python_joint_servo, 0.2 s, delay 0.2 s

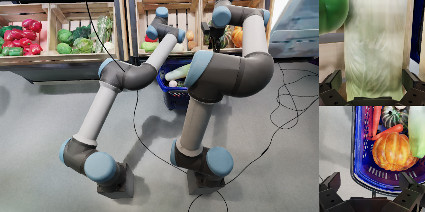R joints -199 -72 77 -88 -93 -109, 596 -323 587, -14 0 -99, 99 0 -14, 84. L joints -208 -24 24 -99 -85 63, 880 -48 416, 17 0 -98, -98 1 -17, 85. Camera -200 4 1271, 54 -1 -84, -4 -100 -1
right.servo_j([-3.469, -1.260, 1.348, -1.528, -1.617, -1.897])
right.gripper.move(0.084)
left.servo_j([-3.637, -0.416, 0.421, -1.728, -1.482, 1.093])
left.gripper.move(0.085)

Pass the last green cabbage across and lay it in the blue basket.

right.gripper.move(0.085)
left.servo_j([-3.636, -0.403, 0.427, -1.744, -1.482, 1.094])
